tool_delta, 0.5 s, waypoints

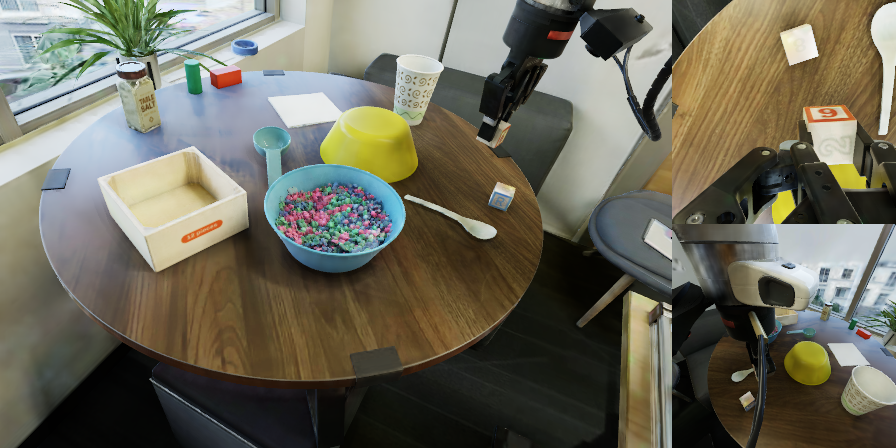R 254 269 532, -5 100 2, -70 -2 -71, 30. Camera 386, 6 67 74, 100 -10 0

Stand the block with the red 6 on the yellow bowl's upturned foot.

R345542493502505500470
